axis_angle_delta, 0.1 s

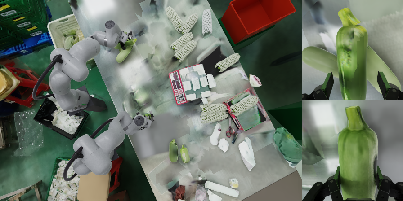R 398 -155 39, 0 0 -100, -6 -100 0, 67. L 566 512 100, 15 -4 -99, -22 -97 1, 88. Camera 473 -169 1567, 5 8 -100, 89 -45 1

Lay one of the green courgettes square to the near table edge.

right position: 0.8 -0.3 -1.6; rotation: -0.23 0.15 0.96 1.6; gripper: 2.8
left position: 0.7 0.4 -1.6; rotation: 0.53 0.54 -0.65 0.1
